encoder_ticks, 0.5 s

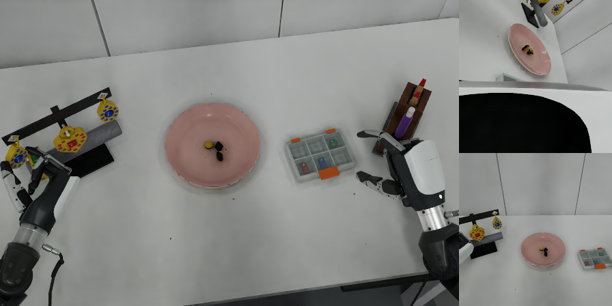R joints -2 -51 30 -8 -15 -3 -34, 438 -253 138, 40 86 -31, 68 -5 74, 69, tips -63 108 176, -56 199 166, -41 122 106, -58 127 97, -85 124 93. L joints -27 63 -61 -2 139 12 -18, 522 382 147, 79 58 19, 61 -73 -31, 39, tips -5 122 187, -6 182 181, 5 124 115, 23 129 113, 45 130 116. Camera -3 63 1093, 45 -7 -89, -14 -99 0
2022,1473,2393,1954,1875,2019,1664,69,-63,108,176,-56,199,166,-41,122,106,-58,127,97,-85,124,93,1736,2769,1349,2024,3628,2187,1840,39,-5,122,187,-6,182,181,5,124,115,23,129,113,45,130,116

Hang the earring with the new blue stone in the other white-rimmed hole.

2022,1473,2393,1954,1875,2019,1664,72,-63,108,176,-56,199,166,-41,122,106,-58,127,97,-85,124,93,1749,2758,1375,2046,3634,2189,1862,20,-5,121,187,-6,182,181,5,124,115,23,129,113,45,130,116
